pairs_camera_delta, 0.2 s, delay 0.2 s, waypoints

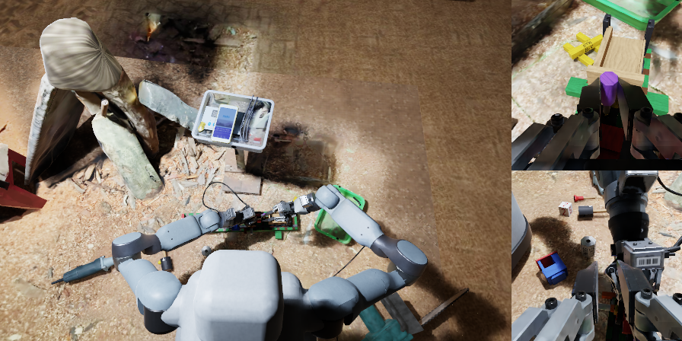R 36 209 1276, -85 35 40, -21 -91 36, 18. L 40 219 1446, 82 -1 57, 28 88 -39, 13. Camera 1568, 0 -40 -92

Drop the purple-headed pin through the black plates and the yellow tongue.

R: position x=-1 y=+0 z=+0 rotation rx=+0.0 ry=+0.1 rz=+0.0 grip=+1 | L: position x=+1 y=+2 z=+2 rotation rx=+0.0 ry=+0.2 rz=-0.1 grip=-13
